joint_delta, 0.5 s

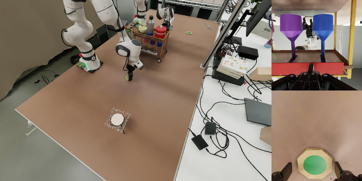R joints 2 17 4 -145 -12 150 -17, 406 -487 10, -17 -10 -98, 57 -82 -1, 88. L joints -2 29 -25 -127 -108 111 -22, 465 60 208, 3 -100 0, 100 3 0, 0. Camera 825 -1088 780, -30 52 -80, 87 49 -1

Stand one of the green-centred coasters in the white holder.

R502500496494495522503500 L497502498502500501498501
